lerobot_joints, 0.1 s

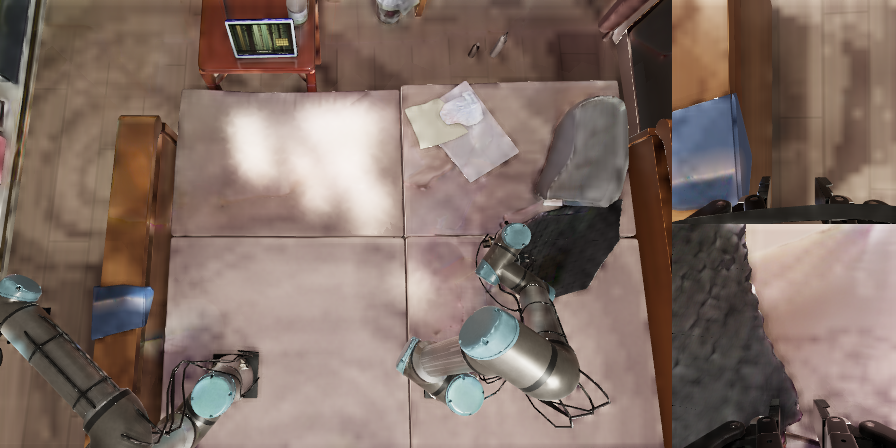R joints 56 -71 126 -155 -101 -43, 467 -588 17, 4 -26 -96, -12 96 -26, 31. L joints 140 -84 88 -89 -93 51, 240 835 296, 0 -9 -100, 2 100 -9, 40. Camera 309 24 1387, 16 -1 -99, 0 -100 1
{"right_j1.pos": 55.6, "right_j2.pos": -70.6, "right_j3.pos": 125.7, "right_j4.pos": -155.5, "right_j5.pos": -101.3, "right_j6.pos": -42.6, "right_grip.pos": 35, "left_j1.pos": 140.0, "left_j2.pos": -84.2, "left_j3.pos": 87.7, "left_j4.pos": -89.3, "left_j5.pos": -93.1, "left_j6.pos": 51.2, "left_grip.pos": 45}

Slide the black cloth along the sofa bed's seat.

{"right_j1.pos": 55.7, "right_j2.pos": -70.9, "right_j3.pos": 125.5, "right_j4.pos": -154.6, "right_j5.pos": -101.3, "right_j6.pos": -42.5, "right_grip.pos": 35, "left_j1.pos": 140.0, "left_j2.pos": -84.2, "left_j3.pos": 87.7, "left_j4.pos": -89.3, "left_j5.pos": -93.1, "left_j6.pos": 51.2, "left_grip.pos": 46}
